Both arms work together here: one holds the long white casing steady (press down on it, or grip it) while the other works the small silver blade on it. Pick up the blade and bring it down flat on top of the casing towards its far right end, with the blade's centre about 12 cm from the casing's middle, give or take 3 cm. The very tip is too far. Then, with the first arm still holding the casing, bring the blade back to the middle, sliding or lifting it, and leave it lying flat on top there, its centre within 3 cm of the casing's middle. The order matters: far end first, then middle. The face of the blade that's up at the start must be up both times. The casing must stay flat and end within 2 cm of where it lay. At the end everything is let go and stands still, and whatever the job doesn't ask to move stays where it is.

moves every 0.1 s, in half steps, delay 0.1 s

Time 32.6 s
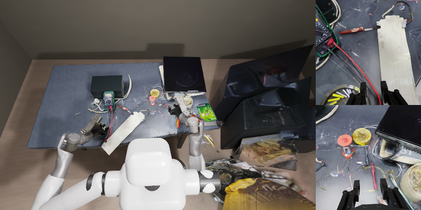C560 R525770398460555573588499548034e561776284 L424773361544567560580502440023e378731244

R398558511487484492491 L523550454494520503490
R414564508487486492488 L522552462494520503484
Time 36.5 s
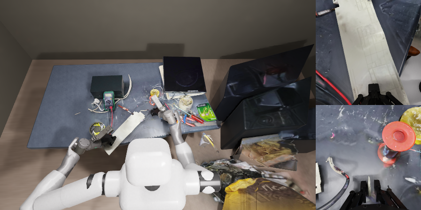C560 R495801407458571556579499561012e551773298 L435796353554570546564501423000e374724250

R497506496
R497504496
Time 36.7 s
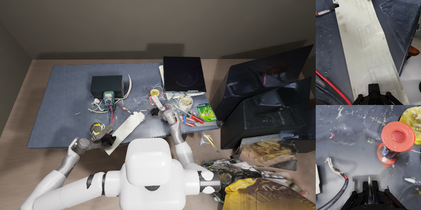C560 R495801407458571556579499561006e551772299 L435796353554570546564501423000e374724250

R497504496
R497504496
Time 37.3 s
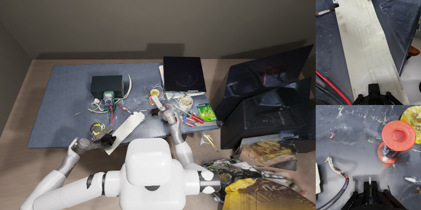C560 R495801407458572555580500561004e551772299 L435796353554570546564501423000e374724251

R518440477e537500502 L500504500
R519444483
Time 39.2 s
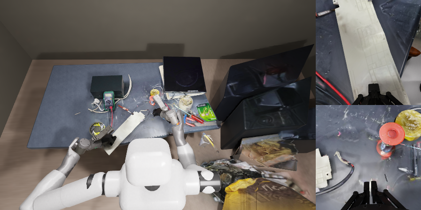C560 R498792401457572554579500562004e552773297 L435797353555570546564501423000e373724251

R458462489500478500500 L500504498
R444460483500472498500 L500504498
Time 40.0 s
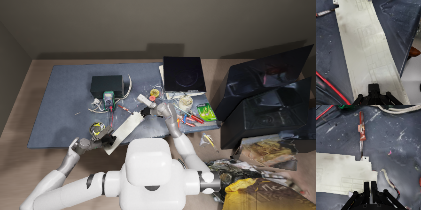C560 R473783393440574531547501588004e552766312 L435797353555570546564501423000e373724251

R449544484499470494500 L498504498
R462550488499474496500 L500504498
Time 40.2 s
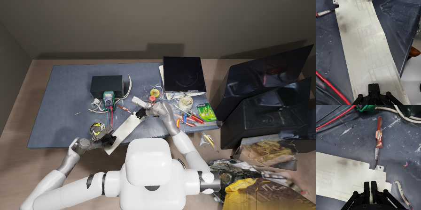C560 R466787391438575524535500593004e552763316 L435797353555570546564501423000e373724251

R478544491500480498500 L500504498
R489536494498486498500e518484521 L500504498
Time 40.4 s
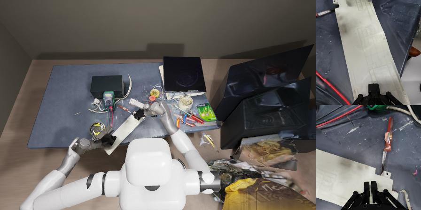C560 R462791390437575518527500596004e551762317 L435797353555570546564501423000e373724251

R498526498498494498500e524486520 L498504498
R507524505 L498504498
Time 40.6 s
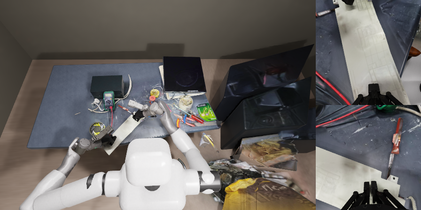C560 R461794389436575515523501597004e552761319 L435797353555570546564501423000e373724251

R502516502 L500504498
R500512500 L500504498
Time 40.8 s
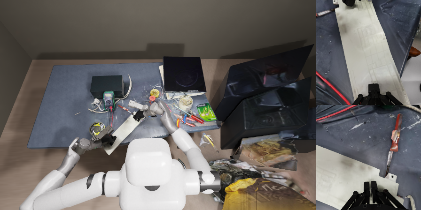C560 R462796389436576515523500597004e553760320 L435797353555570546564501423000e373724251

R500512498 L498504498
R499510496e513494506 L498504498
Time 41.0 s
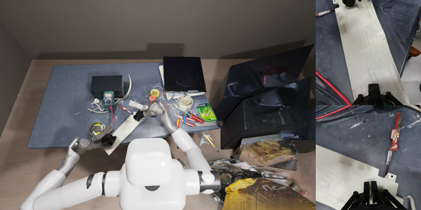C560 R462796390437576515523500597004e553760320 L435797353555570546564501423000e373724251

R499508496e515494508 L500504498
R504508501 L500504498
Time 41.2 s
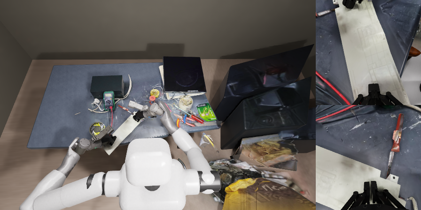C560 R461797389436575515523501597003e554760320 L435797353555570546564501423000e373724251

R504506501 L498504498
R504506499 L498504498
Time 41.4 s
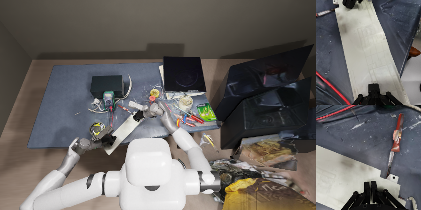C560 R461797389436575515523500597003e555760320 L435797353555570546564501423000e373724251

R504506499 L500504498
R504506499 L500504498
R504506501 L498504498
R504506501 L498504498
R504506499 L500504498
R504506499 L500504498
R504506501 L498504498
R504506501 L498504498
R504506501 L500504498
R506490501502508500507 L500504498
R509472503502516500507 L498504498
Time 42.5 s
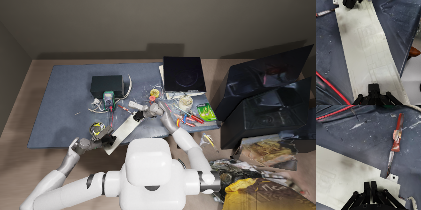C560 R461797389436576516524500597004e555760320 L435797353555570546564501423000e373724251

R521448503503526504512 L498504498
R535432504503534506508 L500504498
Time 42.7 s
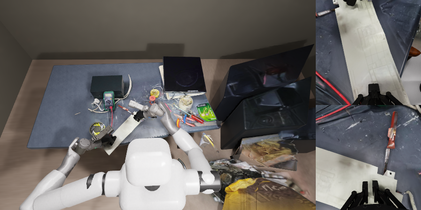C560 R463794390438576521531499595010e555761319 L435797353555570546564501423000e373724251

R558440505503540506505 L500504498
R570450507505542507500 L498504498
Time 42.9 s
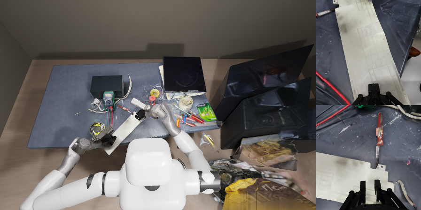C560 R468787390441575530544499590016e556764315 L435797353555570546564501423000e373724251

R583470509503542508500 L498504498
R587480502500546512500e413548389 L500504498
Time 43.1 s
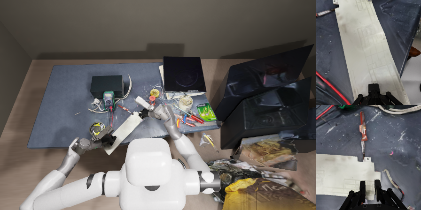C560 R475783392445574540554496584016e552768308 L435797353555570546564501423000e373724251

R600498504500550512500e432534394 L500504498
R591512501500546510500 L498504498
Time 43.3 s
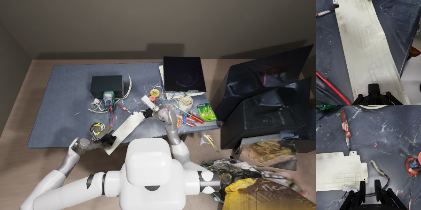C560 R484781393451572549568497573016e545772298 L435797353555570546564501423000e373724251

R578528503501540506500 L498504498
R565536501501536506500 L500504498
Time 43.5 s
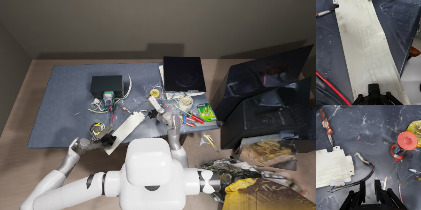C560 R493783394457570557579498562016e541774290 L435797353555570546564501423000e373724251

R546544498501528504500 L500504498
R530544497498524502500 L500504498
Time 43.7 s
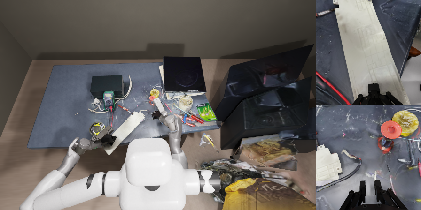C560 R499787394463569563585499552016e540775284 L435797353555570546564501423000e373724251

R514534498500516502500 L498504498
R501526496500510502500 L498504498
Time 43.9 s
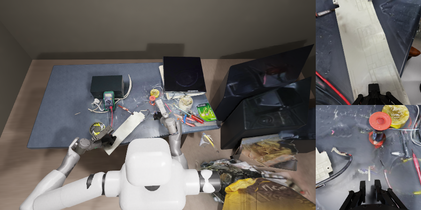C560 R502790395468568566589499545016e540776281 L435797353555570546564501423000e373724251

R497512496 L500504498
R498504498 L500504498
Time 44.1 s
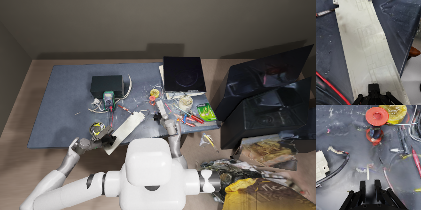C560 R502793394469568567591500542016e540776279 L435797353555570546564501423000e373724251

L498504498
L498504498
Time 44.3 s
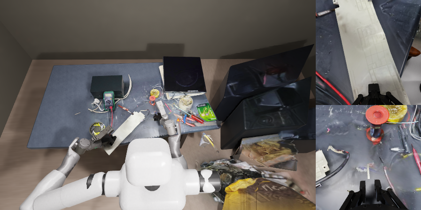C560 R502793394469568567591500542016e540776279 L435797353555570546564501423000e373724251

L500504498
L500504498
L498504498
L498504498
L500504498
L500504498
L498504498
L498504498
L500504498
R491512518 L500504498
R482524536500498500500 L498504498
R484530535 L498504498
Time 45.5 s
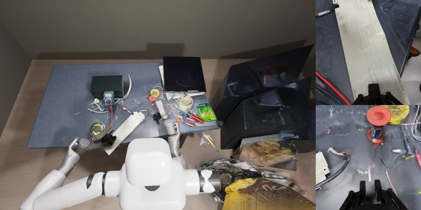C560 R501795396469568566591500543016e540776280 L435797353555570546564501423000e373724251

R490532528 L500504498
R496526515 L500504498
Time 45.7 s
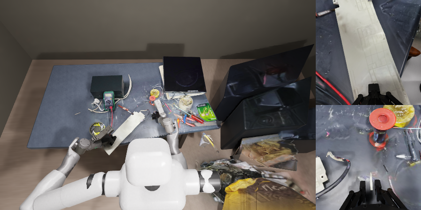C560 R499798400468568566590500543016e540775283 L435797353555570546564501423000e373724251

R501518508e518502511 L498504498
R503508504e524502510 L498504498
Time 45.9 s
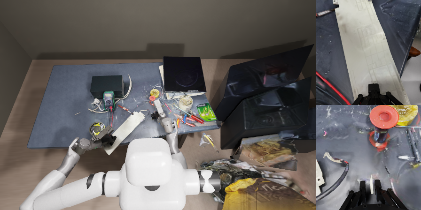C560 R498800401468568566590501543016e541775284 L435797353555570546564501423000e373724251

R504508501 L500504498
R500506500 L500504498
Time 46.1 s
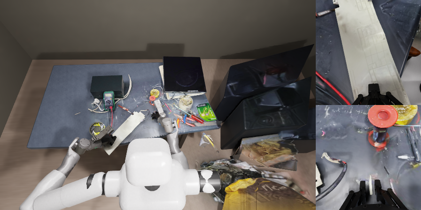C560 R499801401468568566590501543016e543776284 L435797353555570546564501423000e373724251

R500508500 L498504498
R502508500e517502507 L498504498
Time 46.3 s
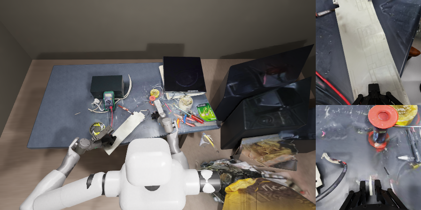C560 R498801401468567567590500543016e543776284 L435797353555570546564501423000e373724251

R502506498e517502507 L500504498
R504508497 L500504498
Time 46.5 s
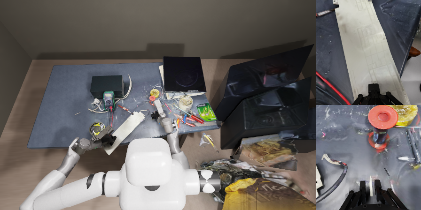C560 R498801402468567567590501543016e544776285 L435797353555570546564501423000e373724251

R504506497 L498504498
R504506497 L498504498
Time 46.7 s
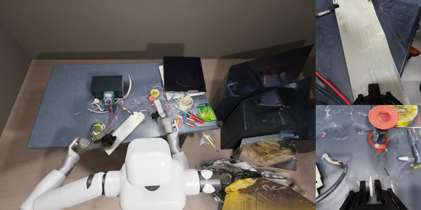C560 R498801402468567567590500543016e545776285 L435797353555570546564501423000e373724251

R504506497 L500504498
R502506498 L500504498
R502506498 L498504498
R502506498 L498504498
R502506498 L500504498
R502506498 L500504498
R502506498 L498504498
R502506498 L498504498
R502508500498498498494 L500504498
R502510502498498498494 L500504498
R500508500498500500492 L500504498
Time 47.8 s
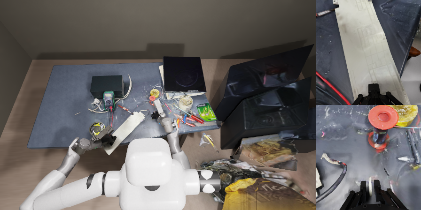C560 R499801402468567567590500543012e545776285 L435797353555570546564501423000e373724251

R498508498 L498504498
R497508496e508500501 L498504498
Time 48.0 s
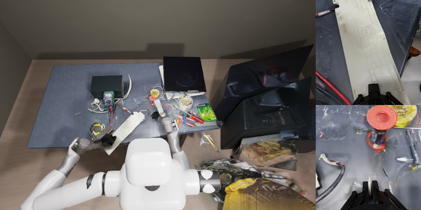C560 R499801402469568567590499543006e546776286 L435797353555570546564501423000e373724251

R497506496e510500500 L500504498
R497506494 L500504498
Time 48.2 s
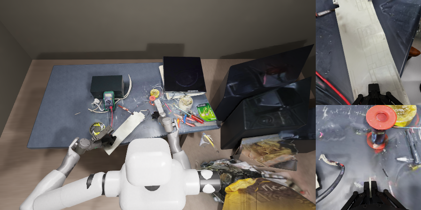C560 R499801402468567567590500543004e546776286 L435797353555570546564501423000e373724251

R497506494 L498504498
R497498494 L498504498
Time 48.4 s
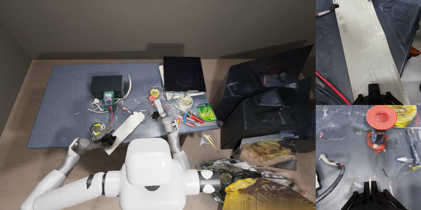C560 R499801402468567567590500543004e546776286 L435797353555570546564501423000e373724251

R497492494 L500504498
R493480495 L500504498
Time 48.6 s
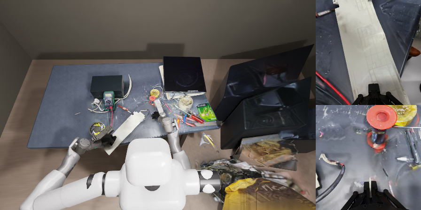C560 R499801402469568566590500543004e546776286 L435797353555570546564501423000e373724251

R489468498e511498514 L498504498
R488466502e514498514 L498504498
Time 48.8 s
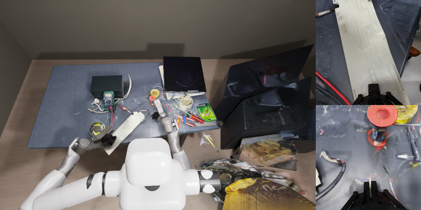C560 R498801401469569565590501543004e547776287 L435797353555570546564501423000e373724251

R495470507 L500504498
R495480505 L500504498
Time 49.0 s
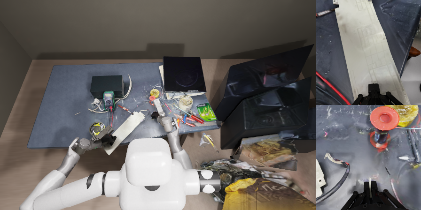C560 R498799401469569565590500543004e548775288 L435797353555570546564501423000e373724251

R495484505 L498504498
R497486505 L498504498
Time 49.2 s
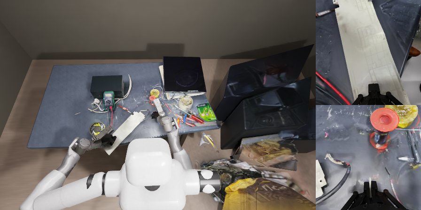C560 R498799401469569565590500543004e548775288 L435797353555570546564501423000e373724251

R497486505 L500504498
R496490503 L500504498
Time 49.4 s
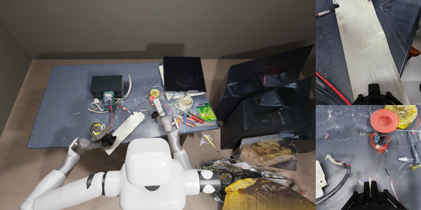C560 R498798401469569565590500543004e548775288 L435797353555570546564501423000e373724251

R496490503 L498504498
R496490503 L498504498
R496490503 L500504498
R496492503 L500504498
R496492503 L498504498
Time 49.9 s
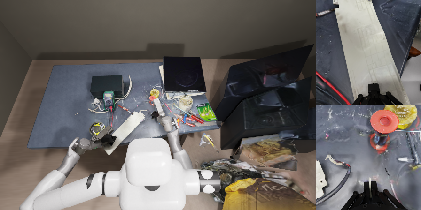C560 R498798401469569565590500543004e548775288 L435797353555570546564501423000e373724251

R498494502 L498504498
R498494502 L500504498
R498494502 L500504498
R498494502 L498504498
R498494502 L498504498
R498496502 L500504498
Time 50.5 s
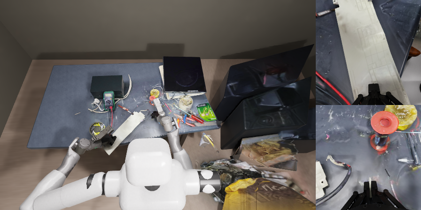C560 R498797401468569566590500543004e548775288 L435797353555570546564501423000e373724251

L500504498
L498504498
